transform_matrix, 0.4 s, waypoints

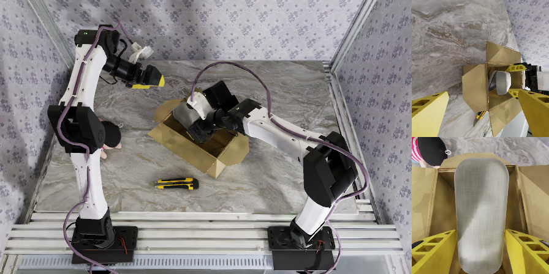R 329 13 164, 36 51 -78, 79 -61 -3, 63. L 438 162 233, 5 -73 -68, -45 -62 64, 92. Camera -164 -9 923, 51 0 -86, 0 -100 0
right matrix: 0.489 0.795 0.359 0.329 0.612 -0.606 0.508 0.013 0.621 -0.029 -0.783 0.164; gripper: 0.063
left matrix: 0.891 -0.452 0.048 0.438 -0.277 -0.624 -0.731 0.162 0.360 0.637 -0.681 0.233; gripper: 0.092

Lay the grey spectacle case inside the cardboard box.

right matrix: 0.580 0.799 0.160 0.313 0.766 -0.602 0.225 0.002 0.276 -0.008 -0.961 0.086; gripper: 0.052
left matrix: 0.886 -0.460 0.060 0.438 -0.275 -0.625 -0.730 0.162 0.374 0.631 -0.680 0.233; gripper: 0.093
